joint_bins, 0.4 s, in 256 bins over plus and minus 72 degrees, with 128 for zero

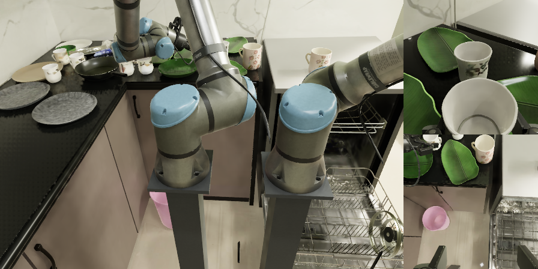R joints -27 -43 -113 -98 72 55, 291 -63 1242, 42 7 -91, 9 -100 -4, 77. L joints -59 -128 -106 -21 33 73, 719 172 913, 55 -66 -51, -77 -64 -1, 64. Camera -561 9 1393, 79 11 -60, 11 -99 -5

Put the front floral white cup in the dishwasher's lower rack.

81 99 123 167 161 71 173 125 145 120 111 134 137 70
